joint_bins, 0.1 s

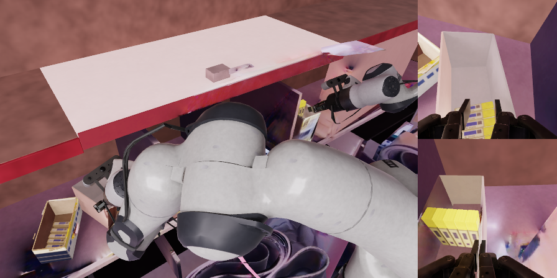R joints -87 55 65 -140 -156 146 106, 563 -309 172, 76 -5 -65, -7 -100 -1, 4. L joints 59 58 -30 -108 26 191 10, 679 547 106, 66 -3 -75, 14 -98 16, 36. Camera -31 690 875, 62 -47 -63, -61 -80 0

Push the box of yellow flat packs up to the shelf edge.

127 130 129 127 129 127 124 0 130 126 127 127 130 122 131 105
